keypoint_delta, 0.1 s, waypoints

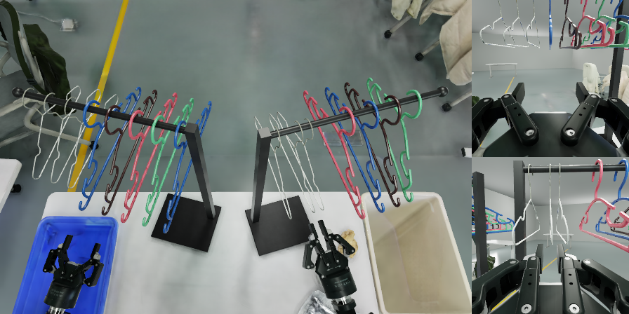R 189 819 249, -31 -27 91, 95 0 32, 21. L -414 889 237, 26 -20 94, 96 0 -27, 79. Camera 1223, -1 88 48, 100 1 0

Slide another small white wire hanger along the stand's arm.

R509500504494498498503497501 L500500500505500498496499500
